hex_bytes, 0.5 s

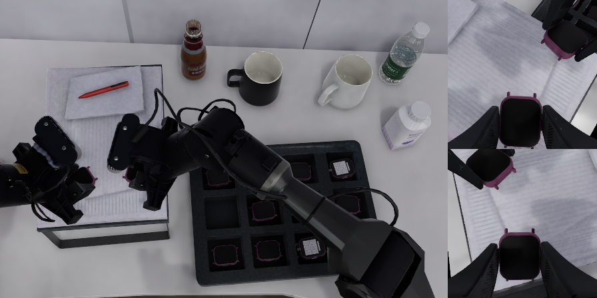R -95 728 285, -52 85 10, 16 -2 99, 38. L -191 729 270, 40 84 37, 66 2 -76, 38. Camera 933, 5 91 41, 100 -6 0

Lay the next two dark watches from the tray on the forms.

7BE8018BE80A7F77F2BA378E7F08A67F07FC82CB8A
